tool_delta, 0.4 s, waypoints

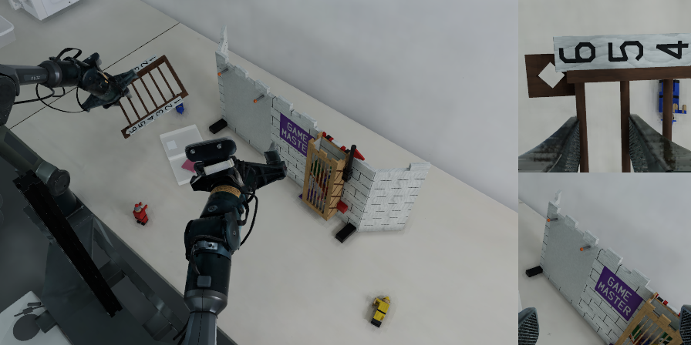R -30 645 536, 18 31 93, 94 -33 -7, 100. L -385 897 949, 16 84 53, 84 -40 38, 34. Camera 1010, -1 79 61, 100 1 0

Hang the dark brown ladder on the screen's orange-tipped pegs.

R535485544502500474500 L470583402439532549466
